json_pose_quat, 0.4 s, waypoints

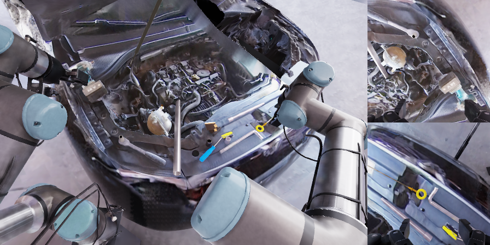R 444 -374 238, 25 0 -97, -90 36 -23, 75. L 372 363 425, 50 1 -86, -2 100 0, 88. Camera -101 -27 925, 57 3 -82, 8 -100 2
{"right": {"position": [0.444, -0.374, 0.238], "rotation": [0.105, -0.562, 0.817, -0.071], "gripper": 0.075}, "left": {"position": [0.372, 0.363, 0.425], "rotation": [0.261, -0.011, 0.965, 0.001], "gripper": 0.088}}

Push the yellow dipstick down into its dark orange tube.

{"right": {"position": [0.485, -0.383, 0.145], "rotation": [0.021, -0.787, 0.609, -0.101]}}
